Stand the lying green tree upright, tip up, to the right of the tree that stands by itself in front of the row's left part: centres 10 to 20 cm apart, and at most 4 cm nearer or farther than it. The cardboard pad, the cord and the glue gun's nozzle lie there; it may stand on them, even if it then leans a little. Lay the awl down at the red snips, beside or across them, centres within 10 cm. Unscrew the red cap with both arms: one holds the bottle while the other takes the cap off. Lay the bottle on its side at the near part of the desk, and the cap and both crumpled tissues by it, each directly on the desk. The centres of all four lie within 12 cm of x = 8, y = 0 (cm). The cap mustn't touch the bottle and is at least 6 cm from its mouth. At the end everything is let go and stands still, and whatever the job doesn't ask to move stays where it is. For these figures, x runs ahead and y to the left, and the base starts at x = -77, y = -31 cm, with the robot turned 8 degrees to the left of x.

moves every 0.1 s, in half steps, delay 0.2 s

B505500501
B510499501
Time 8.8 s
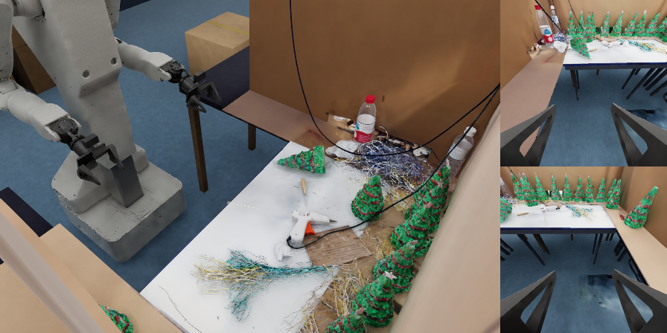C543 R387702457573539444439500420090e266688559 L462702554574538444439501421089e333688646 E500538

B515499501
B518498501
B519498501
B519498501
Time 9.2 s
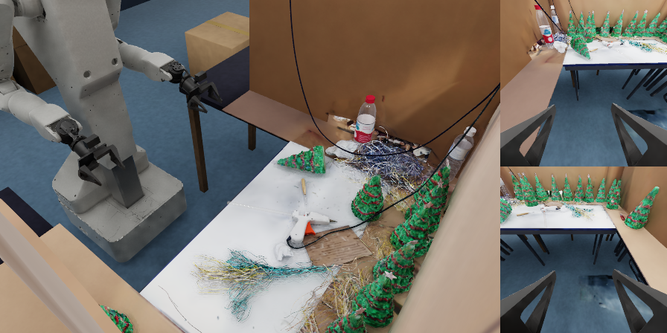C543 R389702455573539444439500420090e267688557 L464702553574538444439501421089e334688645 E500538

B520497501
B520497501
B520497501
B520497502
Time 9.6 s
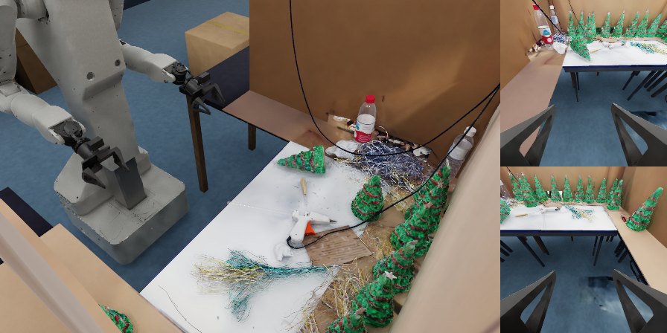C543 R393702452573539444440500420090e271688554 L468702550574538444439501420089e338688642 E500538

B520497501
B520497501
B520497501
B520497501
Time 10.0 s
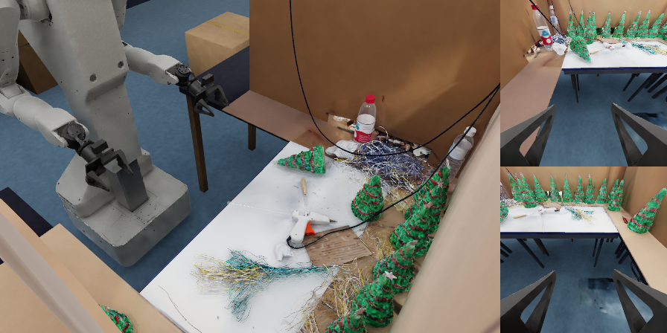C543 R397702449573539444440500420090e275688550 L472702547574538444440501420089e341688639 E500538

B520497501
B520497501
B520497502
B519497502
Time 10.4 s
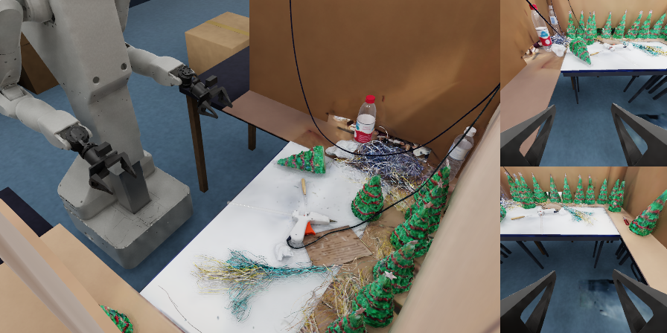C543 R401702446574539445440500420090e278688547 L475702544574538445440501420089e345688636 E500538

B519497501
B519497501
B520497501
B520497501
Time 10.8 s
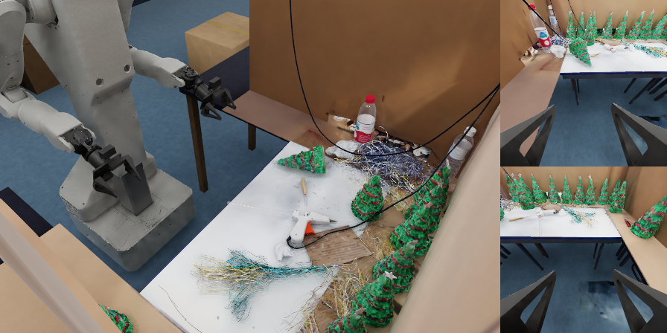C543 R404702443574539445440500420090e282688544 L479702541574538445440501420089e348688632 E500538

B520497501
B520497501
B520497501
B520497501
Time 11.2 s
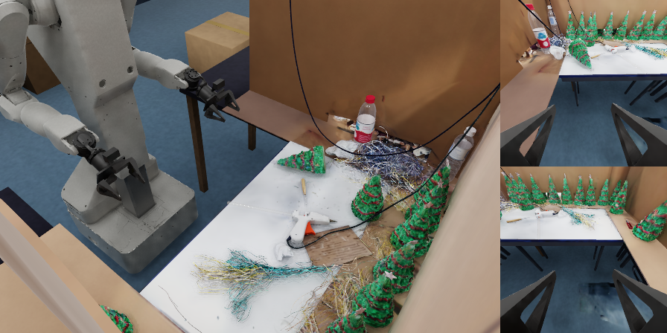C543 R408702440574539445440500420090e286688540 L483702538574538445440501420089e352688629 E500538

B520497501
B520497501
B520497501
B520497501
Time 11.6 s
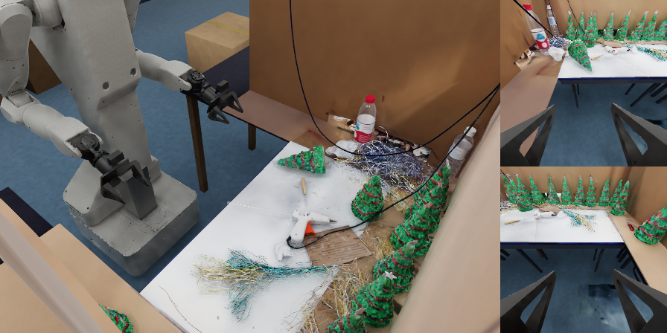C543 R412702437574539445440500420090e289688537 L486702535574538445440501420089e355688626 E500538

B520497502
B520496501
B519496501
B519497501
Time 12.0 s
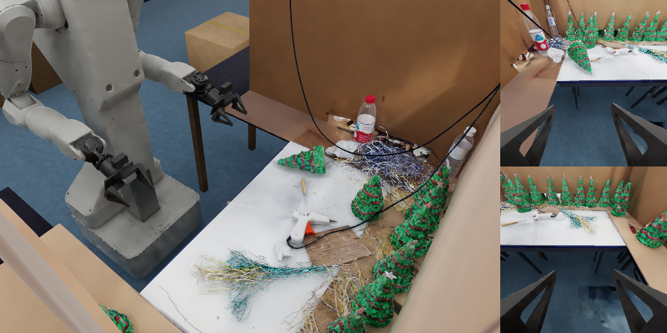C543 R416702434574539445441500419090e293688534 L490702532575538445441501420089e359688623 E500538

B519497501
B520497502
B520497502
B520497501
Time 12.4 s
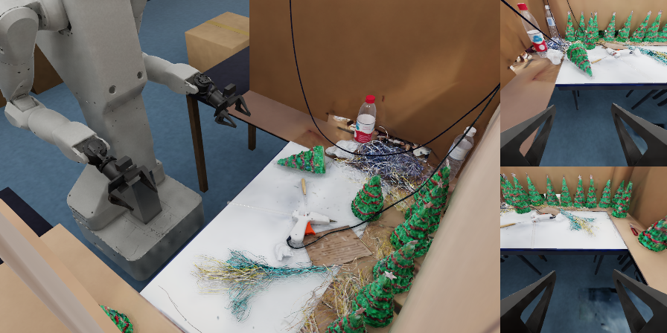C543 R420702430574539445441500419090e297688530 L493702530575538445441501420089e362688619 E500538

B520497501
B520497501
B520497501
B520497501
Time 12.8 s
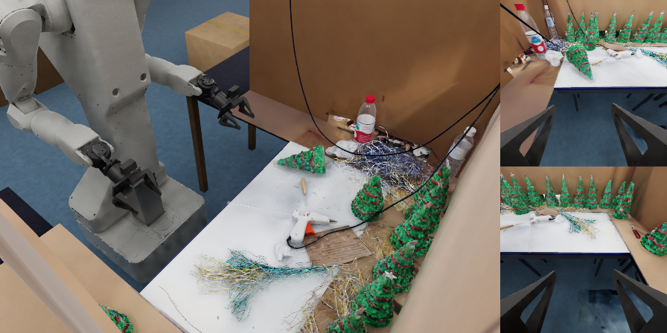C543 R424702427574539446441500419090e300688527 L497702527575538445441501419089e366688616 E500538

B520497501
B520497501
B520497501
B520497501
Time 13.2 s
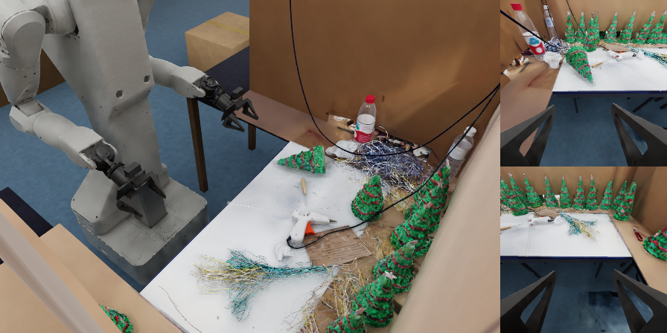C543 R428702424574539446441500419090e304688523 L501702524575538446441501419089e369688613 E500538

B519497501
B519497501
B519497501
B520497501
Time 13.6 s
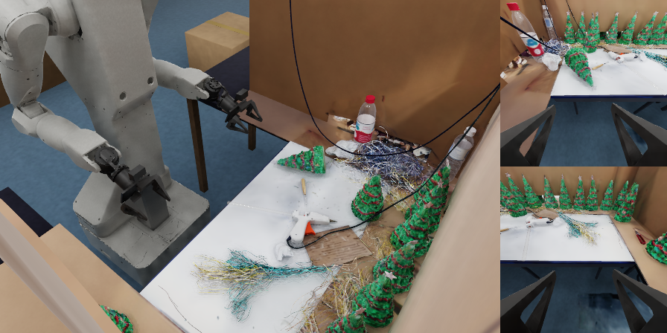C543 R432702421574539446441500419090e308688520 L505702521575538446441501419089e373688610 E500538

B520497501
B520497501
B520497501
B520497502
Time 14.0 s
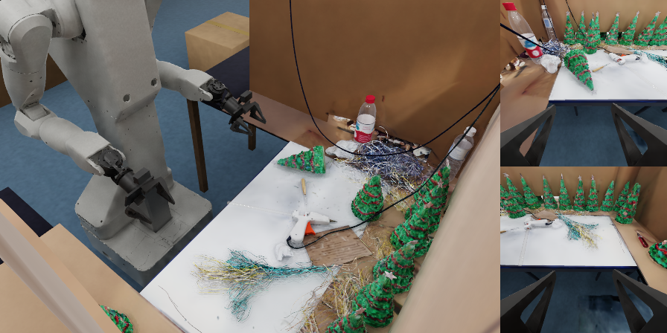C543 R435702418575539446441500419090e311688517 L508702518575538446441501419089e376688606 E500538

B520497502
B520496501
B520496501
B520496501
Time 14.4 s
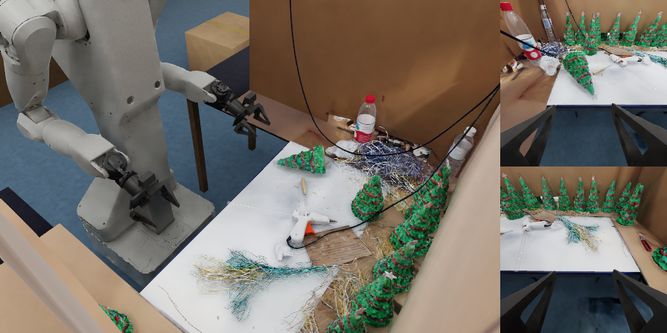C543 R440702415575539446442500419090e315688513 L512702515575538446442501419089e380688603 E500538

B520497501
B520497501
B520497501
B519497501
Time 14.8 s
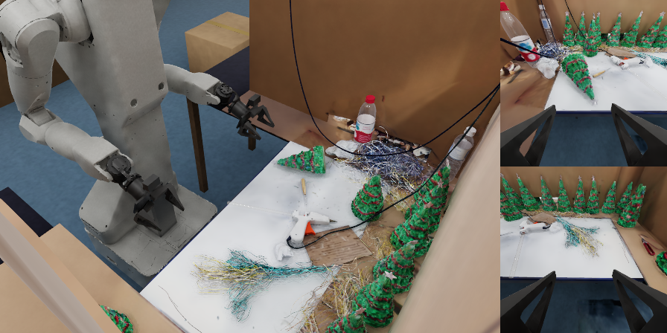C543 R443702412575539446442500419090e319688510 L516702512575538446442501419089e383688600 E500538

B519497501
B519497501
B520497502
B515497501
